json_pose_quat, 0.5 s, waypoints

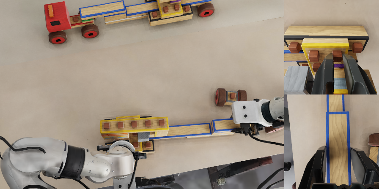R 253 -241 63, 1 50 -86, 100 -2 1, 31. L 219 50 64, 31 -2 -95, 4 100 0, 13. Camera 70 17 929, 31 -3 -95, -10 -100 0
{"right": {"position": [0.253, -0.241, 0.063], "rotation": [0.181, -0.689, -0.676, -0.188], "gripper": 0.031}, "left": {"position": [0.219, 0.050, 0.064], "rotation": [0.156, 0.020, 0.988, -0.006], "gripper": 0.013}}

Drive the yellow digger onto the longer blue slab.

{"right": {"position": [0.251, -0.241, 0.062], "rotation": [0.182, -0.693, -0.671, -0.189], "gripper": 0.000}, "left": {"position": [0.218, 0.028, 0.066], "rotation": [0.159, 0.021, 0.987, -0.017], "gripper": 0.000}}
